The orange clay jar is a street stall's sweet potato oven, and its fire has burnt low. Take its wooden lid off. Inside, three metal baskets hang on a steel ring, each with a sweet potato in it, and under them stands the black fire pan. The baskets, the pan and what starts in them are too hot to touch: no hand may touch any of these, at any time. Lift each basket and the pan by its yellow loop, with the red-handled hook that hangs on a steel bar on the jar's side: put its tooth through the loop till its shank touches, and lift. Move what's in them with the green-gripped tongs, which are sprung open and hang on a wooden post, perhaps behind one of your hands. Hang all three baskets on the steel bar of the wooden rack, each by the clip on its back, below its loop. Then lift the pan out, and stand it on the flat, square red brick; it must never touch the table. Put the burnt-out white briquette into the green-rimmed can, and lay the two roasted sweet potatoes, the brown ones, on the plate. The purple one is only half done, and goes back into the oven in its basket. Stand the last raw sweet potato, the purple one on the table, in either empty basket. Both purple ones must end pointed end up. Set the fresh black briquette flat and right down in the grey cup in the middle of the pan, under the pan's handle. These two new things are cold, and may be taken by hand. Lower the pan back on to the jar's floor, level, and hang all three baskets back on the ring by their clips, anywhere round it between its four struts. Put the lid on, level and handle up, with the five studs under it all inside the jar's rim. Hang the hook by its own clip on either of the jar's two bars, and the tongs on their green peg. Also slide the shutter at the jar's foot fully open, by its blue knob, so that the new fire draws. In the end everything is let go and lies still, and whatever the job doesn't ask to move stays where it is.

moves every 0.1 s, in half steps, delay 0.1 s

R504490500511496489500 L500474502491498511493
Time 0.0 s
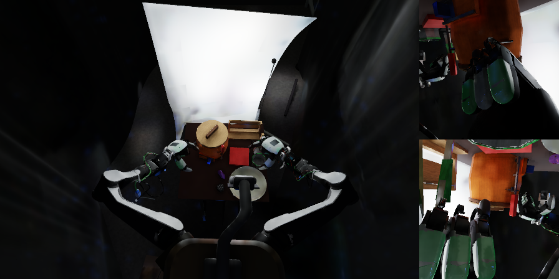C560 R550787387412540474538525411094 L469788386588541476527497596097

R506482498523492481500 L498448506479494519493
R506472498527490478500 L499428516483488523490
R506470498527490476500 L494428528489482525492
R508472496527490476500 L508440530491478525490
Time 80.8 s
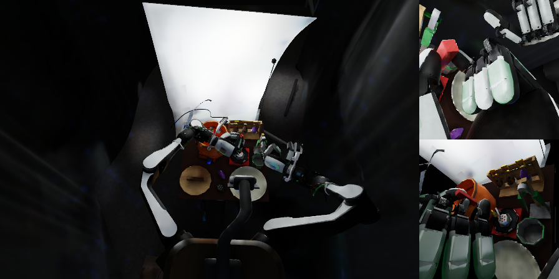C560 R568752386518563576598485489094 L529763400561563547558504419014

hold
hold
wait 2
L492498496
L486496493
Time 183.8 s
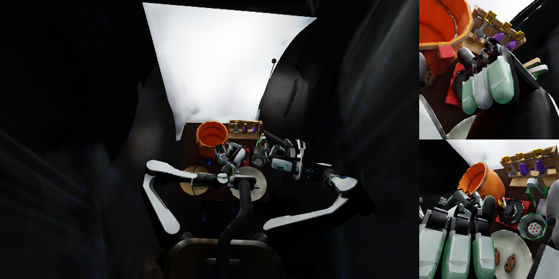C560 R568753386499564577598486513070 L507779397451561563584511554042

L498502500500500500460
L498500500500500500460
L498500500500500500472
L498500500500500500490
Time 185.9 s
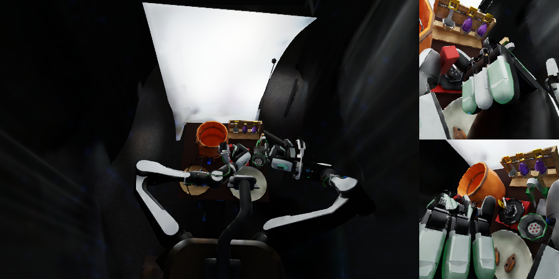C560 R568753386499564577598486513070 L516768391475562574597512523014

L493488514502536498490
L493490516502536500490
L493490516502536500490
L493492516500536498490
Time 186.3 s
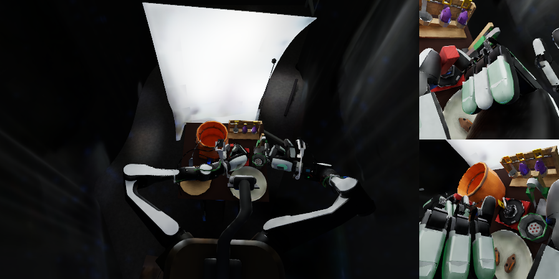C560 R568753386499564577598486513070 L518767392497563578599511496014

L495490516500536500490
L499492516500536498490
L501492516500538498490
L507494512500538498490
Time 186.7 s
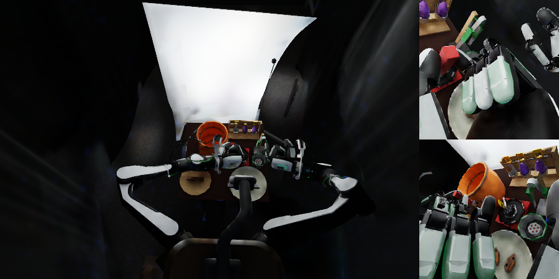C560 R568753386499564577598486513070 L519766393518563575595509469014

L511492511500540498490
L515492511500540498490
L515492511500540498490
L519492509500540498490
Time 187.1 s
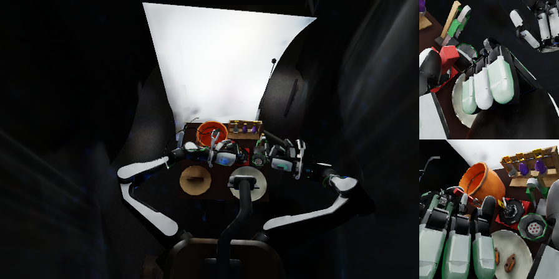C560 R568753386499564577598486513070 L520765395538563567583509445014

L518492507500540498490
L520492505502540498490
L522492503502540498490
L522492503502530498490
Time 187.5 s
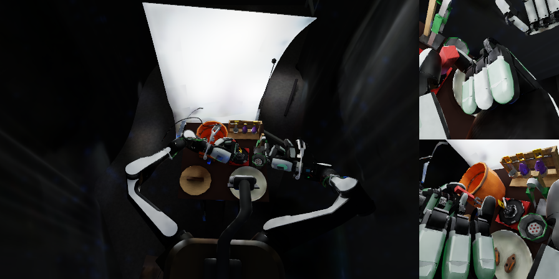C560 R568753386499564577598486513070 L521764396554563556566509425014

L524492503502522498490
L522492503502514498490
L520492503500506498490
L518494503
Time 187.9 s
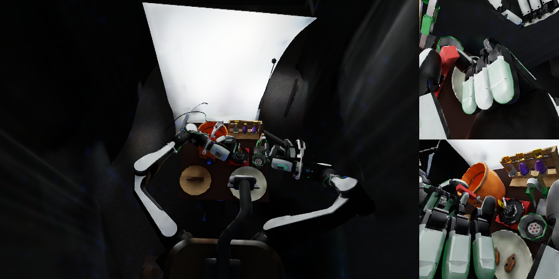C560 R568753386499564577598486513070 L524764397560562551559509419014

L514494503
L510494503
L508492504
L508494502
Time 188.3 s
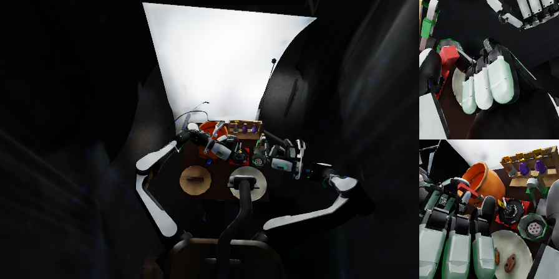C560 R568753386499564577598486513070 L525764397560562550558509419014

L506494500
L506494500
L504494500
L504496500
L504496500
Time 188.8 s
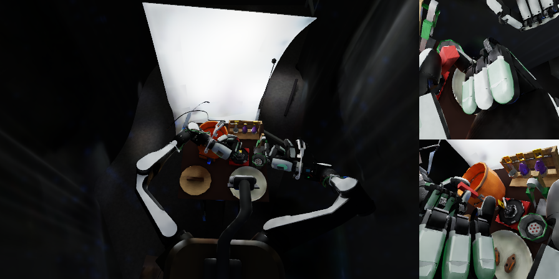C560 R568753386499564577598486513070 L526763397560562550558509419014

L502498500
hold
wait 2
L504500504
L510498505500500502490
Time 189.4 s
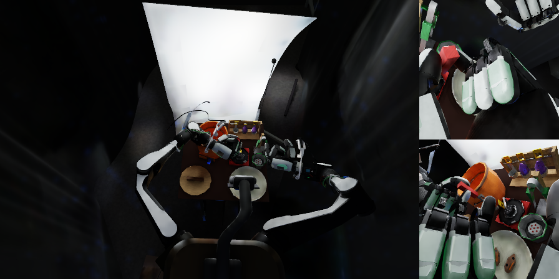C560 R568753386499564577598486513070 L526763397560562550558509419014

L514498507
L518496507500502502490
L516498507
L514498507
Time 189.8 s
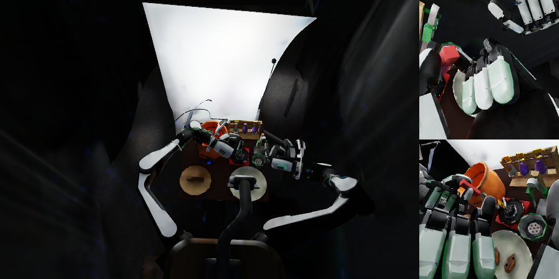C560 R568753386499564577598486513070 L528763399559563550558509419014

L514498507
L512500507
L510500505
L508500504
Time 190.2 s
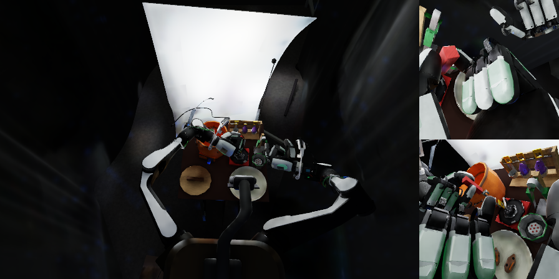C560 R568753386499564577598486513070 L530762401560563550558510419014

L506500502
L506500502
hold
hold
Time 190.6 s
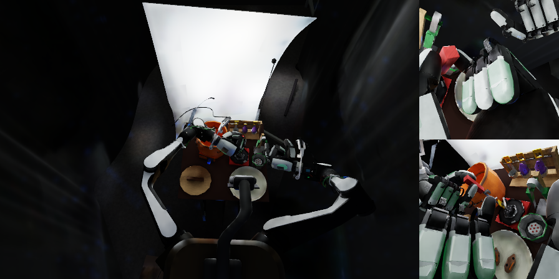C560 R568753386499564577598486513070 L531762401560563550558509419014

hold
hold
L496492502
L494484502500498500490
L496474500
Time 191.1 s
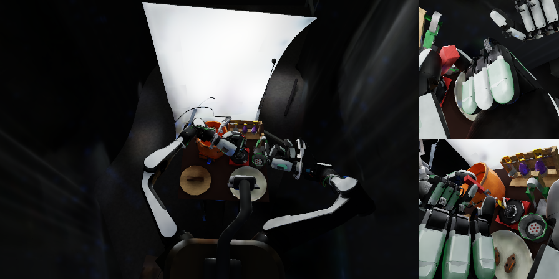C560 R568753386499564577598486513070 L532761401559563549558509419014

L498470498
L494466500500494498490
L494458502500490498490
L494466500502478496490
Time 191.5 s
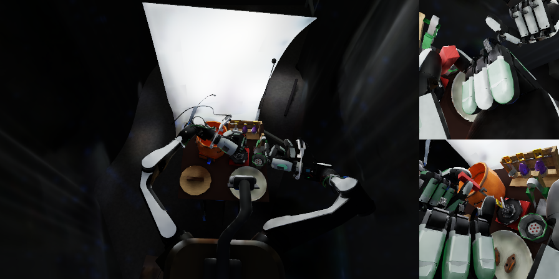C560 R568753386499564577598486513070 L531757400557565550560509421014

L494478500502466494490
L488490497502460494490
L484494493502460494490
L480498493502458492490
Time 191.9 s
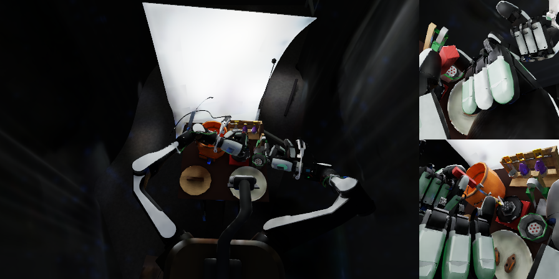C560 R568753386499564577598486513070 L531754400545563564578508438014

L478498493499458490490
L477500491499460490490
L477498491501460490490
L479502489500460492490
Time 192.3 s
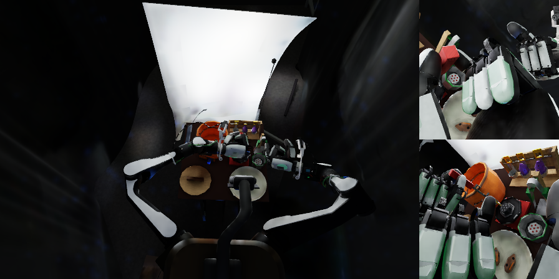C560 R568753386499564577598486513070 L528754399530560574592501462014

L483504489498460494490
L495498486498460500490
L507496482496462504490
L517474485501468510490
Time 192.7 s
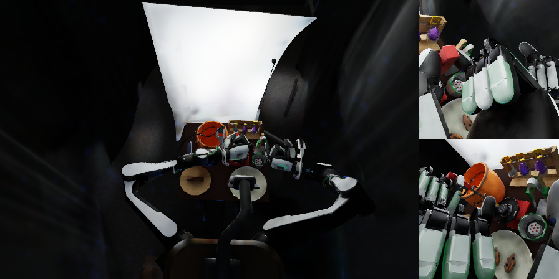C560 R568753386499564577598486513070 L524755399507561579600500491014

L527462482497472514490
L527440486493476510490
L527412490498482508490
L520386497502484504490
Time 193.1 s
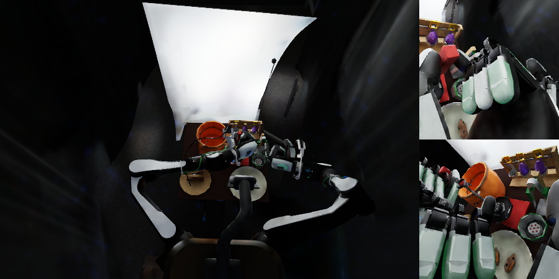C560 R568753386499564577598486513070 L527746398486565575599509510014

L512372503504484502490
L493382512506482500490
L477396519506480498490
L458428529506480500490
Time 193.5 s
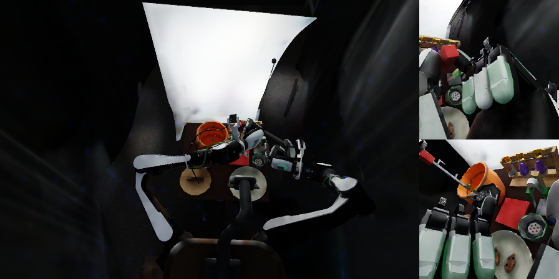C560 R568753386499564577598486513070 L526727399477565573597510522014

L444448535504480500490
L452468531502484500490
L446480535504484500490
L436490540504482500490
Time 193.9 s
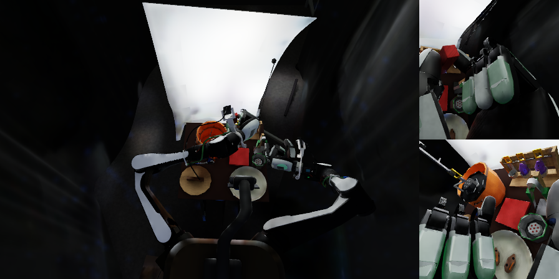C560 R568753386499564577598486513070 L518720404470564570594510532014

L426494544502480500490
L446494533502486500490
L448496531504488500490
L448502531504488500490
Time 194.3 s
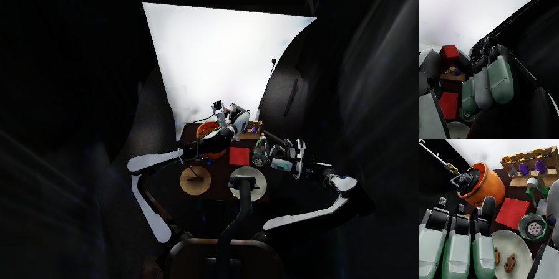C560 R568753386499564577598486513070 L507721411463564567591510541014

L448504531504488500490
L453504527502490500490
L461504524502492500490
L469502520504494500490
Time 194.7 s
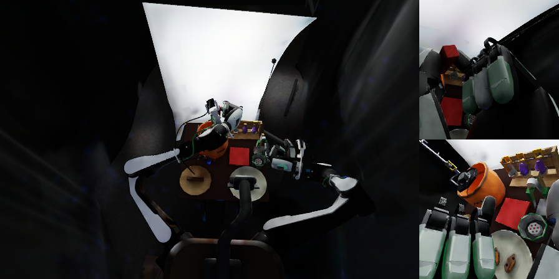C560 R568753386499564577598486513070 L500722415459565565588510546014

L475502515504496502490
L479500513504496502490
L484500509
L486498509502496500490
